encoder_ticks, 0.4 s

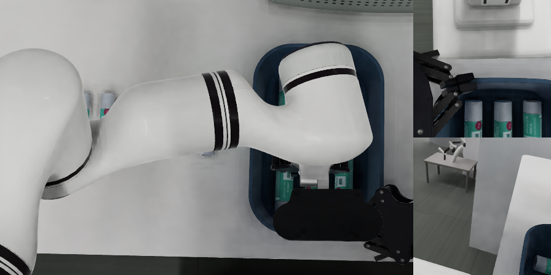R joints 9 98 -115 -68 -81 -74 59, 175 -82 64, -15 81 -57, 95 28 14, 3. L joints -81 -118 141 60 109 78 -76, 252 -30 65, -4 0 -100, 3 100 -1, 29. Camera 140 -2 903, 18 12 -98, 2 -99 -12
2152,3166,744,1276,1127,1202,2721,3,1125,709,3657,2732,3290,2932,1186,29

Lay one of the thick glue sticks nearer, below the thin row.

2152,3166,744,1276,1127,1202,2721,0,1099,700,3698,2705,3255,2893,1179,29
